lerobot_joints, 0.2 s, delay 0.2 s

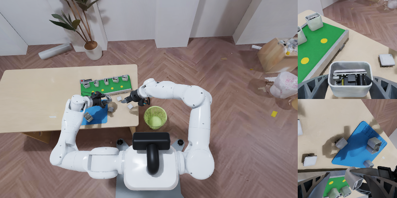R joints 16 -83 -42 -79 -36 -24 -13, 439 175 194, 1 71 -71, -64 55 54, 49. L joints 79 -29 -77 -84 -29 22 -54, 479 316 137, 50 -58 -65, -76 -65 0, 47. Camera -83 3 1227, 46 1 -89, 0 -100 -1
{"right_j1.pos": 15.8, "right_j2.pos": -82.7, "right_j3.pos": -42.0, "right_j4.pos": -79.0, "right_j5.pos": -36.0, "right_j6.pos": -24.0, "right_j7.pos": -12.8, "right_grip.pos": 58, "left_j1.pos": 79.0, "left_j2.pos": -29.5, "left_j3.pos": -77.4, "left_j4.pos": -83.8, "left_j5.pos": -29.4, "left_j6.pos": 22.0, "left_j7.pos": -54.5, "left_grip.pos": 55}

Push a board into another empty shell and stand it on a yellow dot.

{"right_j1.pos": 11.8, "right_j2.pos": -73.2, "right_j3.pos": -36.3, "right_j4.pos": -94.5, "right_j5.pos": 8.5, "right_j6.pos": -3.9, "right_j7.pos": 12.0, "right_grip.pos": 64, "left_j1.pos": 74.7, "left_j2.pos": -37.4, "left_j3.pos": -80.9, "left_j4.pos": -72.6, "left_j5.pos": -29.9, "left_j6.pos": 31.2, "left_j7.pos": -37.5, "left_grip.pos": 47}
